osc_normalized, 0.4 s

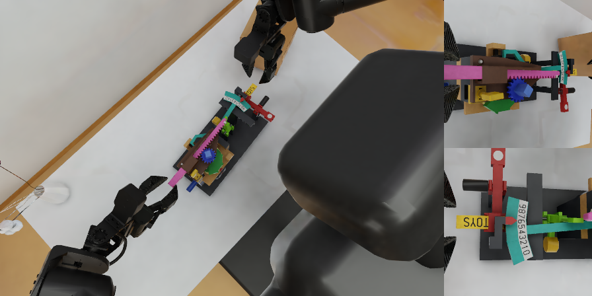R 346 -223 192, -12 24 -96, 98 15 -9, 33. L 285 169 239, 9 -70 -71, -99 -12 0, 28. Camera 140 119 1049, 14 -14 -98, -70 -71 0

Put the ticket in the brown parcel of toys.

[-0.005, 0.016, -0.081, -0.002, 0.005, -0.010, 0.27, 0.000, 0.000, 0.000, 0.000, 0.000, 0.000, 0.40]
